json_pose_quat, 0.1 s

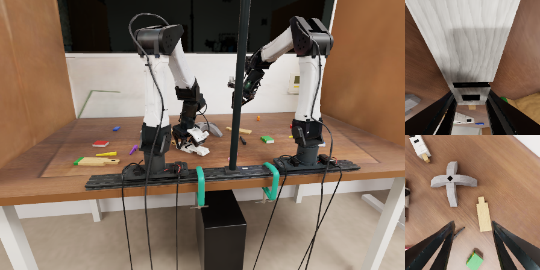R 385 -111 145, 35 36 -87, 72 -70 0, 63. L 243 157 15, 18 18 -97, -71 71 1, 44. Camera -597 174 378, 93 -11 -36, -12 -99 0
{"right": {"position": [0.385, -0.111, 0.145], "rotation": [0.101, -0.890, -0.375, -0.239], "gripper": 0.063}, "left": {"position": [0.243, 0.157, 0.015], "rotation": [0.117, -0.378, 0.917, 0.051], "gripper": 0.044}}

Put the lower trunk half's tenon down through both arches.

{"right": {"position": [0.384, -0.111, 0.145], "rotation": [0.101, -0.890, -0.376, -0.238], "gripper": 0.062}, "left": {"position": [0.251, 0.154, 0.047], "rotation": [0.122, -0.381, 0.916, 0.036], "gripper": 0.032}}
